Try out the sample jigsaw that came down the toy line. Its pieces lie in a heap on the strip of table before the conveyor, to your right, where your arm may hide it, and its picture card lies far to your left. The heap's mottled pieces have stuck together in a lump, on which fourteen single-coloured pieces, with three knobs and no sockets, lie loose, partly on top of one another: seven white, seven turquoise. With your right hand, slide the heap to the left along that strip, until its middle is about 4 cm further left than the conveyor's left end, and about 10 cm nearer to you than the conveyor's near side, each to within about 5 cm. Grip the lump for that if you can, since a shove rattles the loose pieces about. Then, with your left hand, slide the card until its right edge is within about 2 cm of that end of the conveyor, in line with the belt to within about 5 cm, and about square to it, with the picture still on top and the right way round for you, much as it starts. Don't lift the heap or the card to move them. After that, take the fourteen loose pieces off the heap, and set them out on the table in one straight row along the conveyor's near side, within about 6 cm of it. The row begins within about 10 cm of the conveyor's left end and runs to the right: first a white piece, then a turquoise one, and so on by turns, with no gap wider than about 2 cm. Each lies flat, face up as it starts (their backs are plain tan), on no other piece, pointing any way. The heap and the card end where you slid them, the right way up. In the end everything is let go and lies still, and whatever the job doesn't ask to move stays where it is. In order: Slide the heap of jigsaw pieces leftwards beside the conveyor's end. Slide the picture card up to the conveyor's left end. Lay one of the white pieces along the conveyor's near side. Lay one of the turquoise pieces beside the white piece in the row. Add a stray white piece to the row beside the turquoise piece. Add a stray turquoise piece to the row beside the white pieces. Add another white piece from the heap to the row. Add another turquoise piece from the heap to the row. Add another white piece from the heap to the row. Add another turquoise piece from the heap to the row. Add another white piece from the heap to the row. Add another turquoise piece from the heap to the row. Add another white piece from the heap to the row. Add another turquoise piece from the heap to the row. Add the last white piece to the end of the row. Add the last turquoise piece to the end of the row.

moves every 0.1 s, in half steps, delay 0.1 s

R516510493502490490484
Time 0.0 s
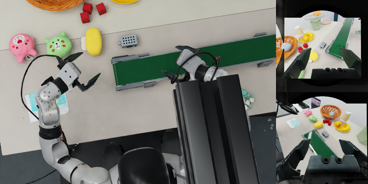C581 R527756319426550545548492588082e578754264 L464760316569531566566511426082e439763245

R529518488502478480484
R560536481506464466491
R578546473509454461500
R593556468510448457500
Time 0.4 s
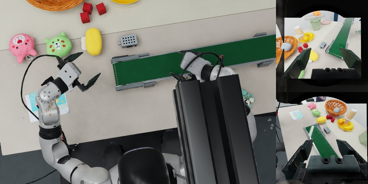C581 R533760316427559535533486593066e581751261 L464760316569531566566511426082e439763245

R594554466510446455500
R598554467511446453500
R600556465511448451500
R602558466511448451500e504470499
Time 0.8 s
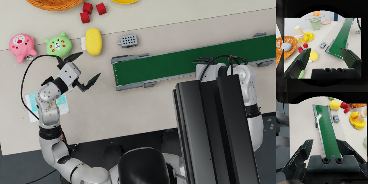C581 R548769310436575516497477597066e583748258 L464760316569531566566511426082e439763245

R603558464509448451500e503452503
R601556463506446454500
R595560460503446458500
R602564458504448456500
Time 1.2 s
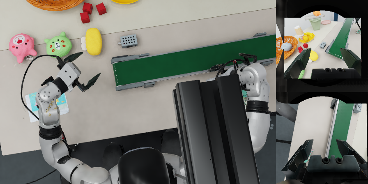C581 R564778305457590505460476588066e583742259 L464760316569531566566511426082e439763245

R607566455502448453500
R600558459503448451500
R588550463503448449500
R568534470503458458500
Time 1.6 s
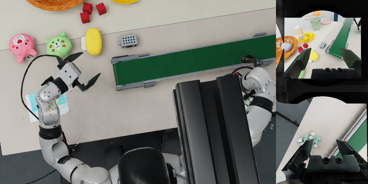C581 R580789299482598500429487569066e581742263 L464760316569531566566511426082e439763245

R550522479501466467500
R529508488501482480500
R516502493500492490500
R505500497
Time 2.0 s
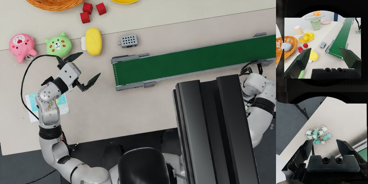C581 R587793296499600499417500555066e581742262 L464760316569531566566511426082e439763245

R506498499
R507498497
R507498495
R505500497
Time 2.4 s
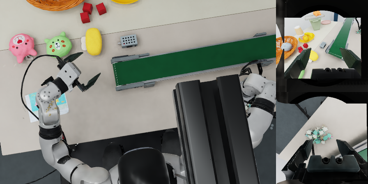C581 R587793296500600500416500555066e582742262 L464760316569531566566511426082e439763245

hold
hold
hold
R500502500500512500514
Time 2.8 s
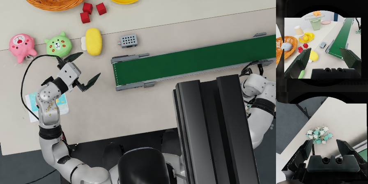C581 R587793296500600500416500555066e582742261 L464760316569531566566511426082e439763245

R502506498500526500514
R502510498500542502508
R502514502502552502500
R501516504502558502500
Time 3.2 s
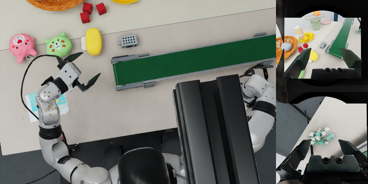C581 R589794295501600498427502568079e583741259 L464760316569531566566511426082e439763245

R503514505504560501500
R503512505504562501500
R503510503504562501500
R499508506503552503500
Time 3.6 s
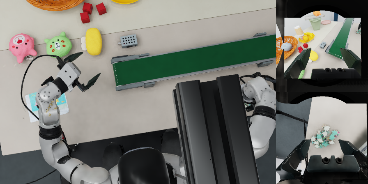C581 R590798295501600498456502590079e585740255 L464760316569531566566511426082e439763245

R499504506502540502500
R499500506502522502500
R502498502502510500500
hold
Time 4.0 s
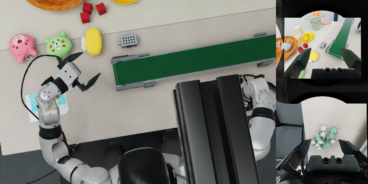C581 R591799295500600499475501597079e585739254 L464760316569531566566511426082e439763245

hold
hold
hold
R501500496500514498465
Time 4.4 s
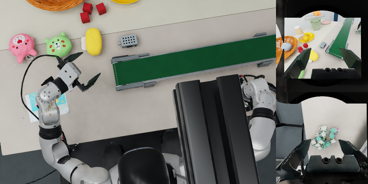C581 R591799295500600499476501597079e586738254 L464760316569531566566511426082e439763245

R502504492501524496465
R501508486500538492478
R501510486502546490500
R501510488502544490500
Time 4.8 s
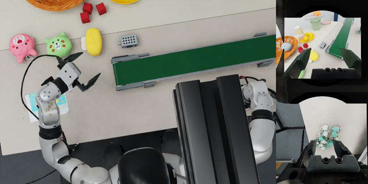C581 R592799293504600499492502600045e586736252 L464760316569531566566511426082e439763245

R500510490502536492500
R501506496499520496500
R503502497498510498500
hold
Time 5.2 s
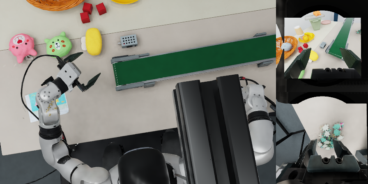C581 R592800292508600498510501599044e586734251 L464760316569531566566511426082e439763245

hold
hold
hold
R502508500
R502514498
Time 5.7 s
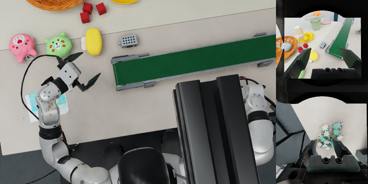C581 R592801292507600498511501599044e586734251 L464760316569531566566511426082e439763245

R504516499
R504516501
R504514501
R503512503
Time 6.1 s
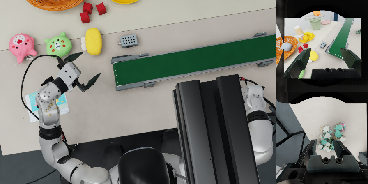C581 R592803292507600497512502599044e586736251 L464760316569531566566511426082e439763245

R503508503
R503506503
R503502503500498498495
R502500502500498498495
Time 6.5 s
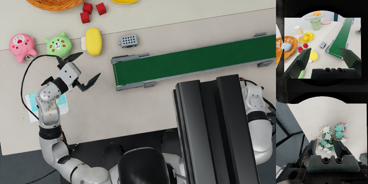C581 R592805292507600497512502599043e586737252 L464760316569531566566511426082e439763245

R502500502500498498495
R500500502500500498495
R500500502500500500495
R498500500500500500495
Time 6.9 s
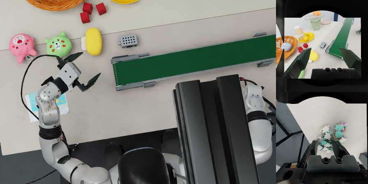C581 R592805292508600498512501599037e586737252 L464760316569531566566511426082e439763245

R500500500500498500495
R500502500500500500495
R500502498500500500509
hold
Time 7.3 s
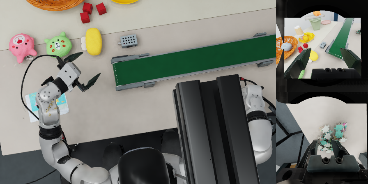C581 R592805292508600498511501599036e586737252 L464760316569531566566511426082e439763245

hold
hold
R500498498499500504500
R500494500501500506500
R500492498500500508500
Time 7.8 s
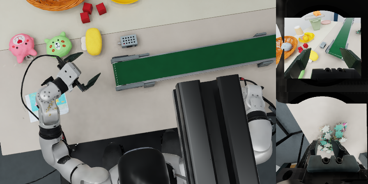C581 R592805292507600498511501599036e586737252 L464760316569531566566511426082e439763245

R500490500501502506500
R494490501501500506500
R487490501503496505500
R474492498501492504500
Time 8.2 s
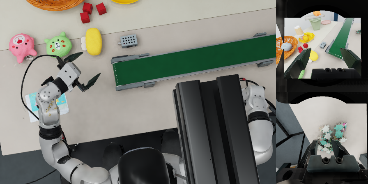C581 R592804291504600498511502599036e586736251 L464760316569531566566511426082e439763245

R462494497502490502500
R452496495502488502500
R448498492502488502500
R445498491501486504500
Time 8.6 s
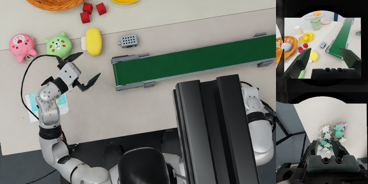C581 R585804290503600498504502600036e586734251 L464760316569531566566511426082e439763245

R444498493501486504500
R445496491502486502500
R446496494502486502500
R446496494502486502500
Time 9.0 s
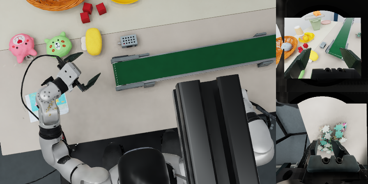C581 R576804288500600498496502600036e586733251 L464760316569531566566511426082e439763245

R448496496502486500500
R445498491502486502500
R445498491502486500500
R445498491500484500500
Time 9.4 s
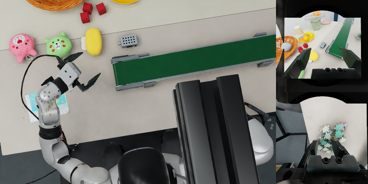C581 R566803287499600499488501599036e586735252 L464760316569531566566511426082e439763245

R446498492500484500500
R449498488500486500500
R450498487500486500500
R447498488500486500500
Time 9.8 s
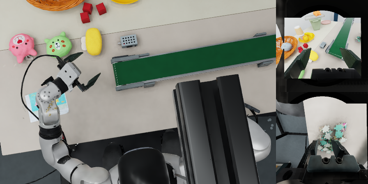C581 R557803285498600499479501598036e585739254 L464760316569531566566511426082e439763245

R449498488500486500500
R449500488500486500500
R449500488500486498500
R447500488500486498500
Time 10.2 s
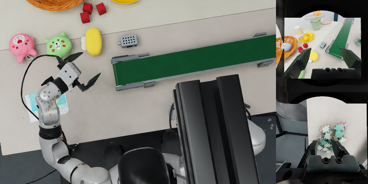C581 R547803284497600498471501596036e583745258 L464760316569531566566511426082e439763245

R450500487500486498500
R452500485500486500500
R452500487500488500500
R450498487500488500500
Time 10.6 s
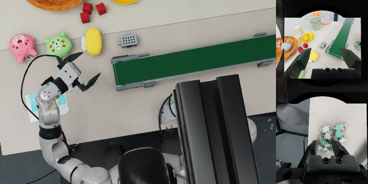C581 R538803282497600498463501593036e579750264 L464760316569531566566511426082e439763245

R447498488500486500500
R449500488500486500500
R449500488500488500500
R451500489500488500500
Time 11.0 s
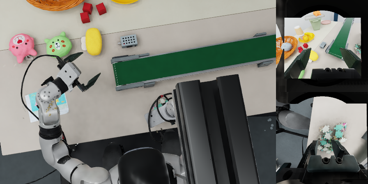C581 R528803280497600497456501590036e572754270 L464760316569531566566511426082e439763245

R451500489500488498500e448498537
R451500491500488498500e447496535
R452500485498490500500
R452502485496490499500
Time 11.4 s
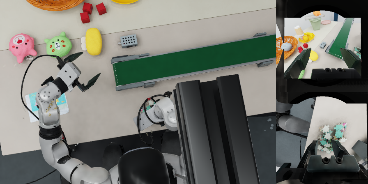C581 R519803278497600498450501586036e562755276 L464760316569531566566511426082e439763245

R449500488500490500500
R447498490500490500500
R449498490500490500500
R448498492500490500500
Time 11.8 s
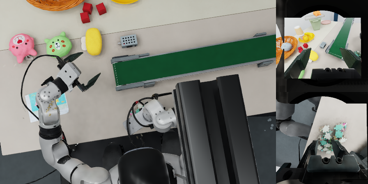C581 R509803276497600496444501583036e553756279 L464760316569531566566511426082e439763245

R448498492500490500500
R448498492500490500500
R446498492500490500500
R446496492500490502500e446486504
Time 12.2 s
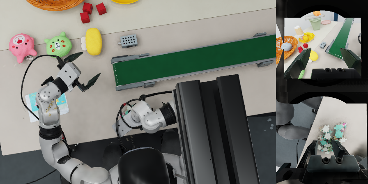C581 R500804274497600496440501580036e543757281 L464760316569531566566511426082e439763245

R445496490500490502500e448484503
R447496488500490502500
R443498487500490502500
R445496491500490502500
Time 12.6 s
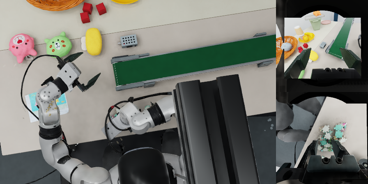C581 R491804272497600495436502577036e534755281 L464760316569531566566511426082e439763245

R444496493500492502500
R448496492500492502500
R450494493502494502500
R459494493
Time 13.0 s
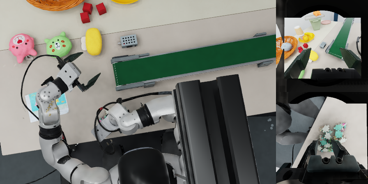C581 R482804271496600495433502574036e527755279 L464760316569531566566511426082e439763245

R466492494
R480496498502496500500
R488500497502496498500
R493500494
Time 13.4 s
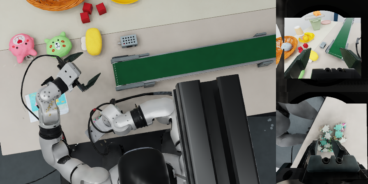C581 R478804271496600495433501574037e523755277 L464760316569531566566511426082e439763245

R493500496
R493498494
R493496494
R495496495
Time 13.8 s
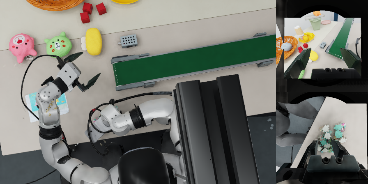C581 R478805271498600495433502574036e522755277 L464760316569531566566511426082e439763245

R495496495
R495496495
R495496495
R497496497
hold
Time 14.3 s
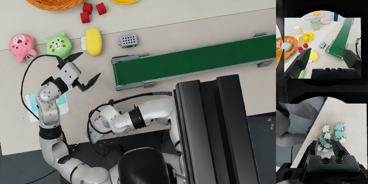C581 R478805270498600495432502573037e522755277 L464760316569531566566511426082e439763245

hold
hold
hold
R498500500500500500514
